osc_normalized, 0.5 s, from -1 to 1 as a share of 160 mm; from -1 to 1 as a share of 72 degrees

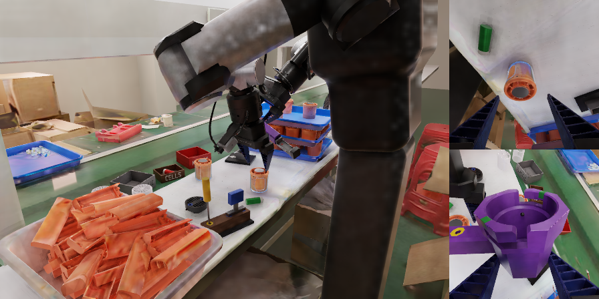R 349 -106 172, 42 60 -68, 91 -32 28, 68. L 248 20 83, -6 -21 -98, 96 -27 0, 77. Camera -192 761 439, 57 -75 -34, -80 -60 -1

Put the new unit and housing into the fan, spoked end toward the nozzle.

[0.000, 0.000, 0.000, 0.000, 0.000, 0.000, 0.49, 0.556, 0.102, 0.201, -0.012, -0.005, 0.424, -0.51]
